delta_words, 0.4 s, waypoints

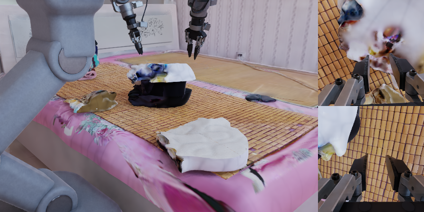R 142 220 1330, -7 95 29, 73 25 -64, 27. L -96 247 1610, 27 96 -3, 35 -13 -93, 27. Camera 497, 0 32 95, 100 0 0

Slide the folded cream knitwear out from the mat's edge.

R right 73 down 29 near 173 tipnear 8 ccw 20 tipright 5 open 5 L left 3 up 21 near 97 cw 8 tipright 1 open 5
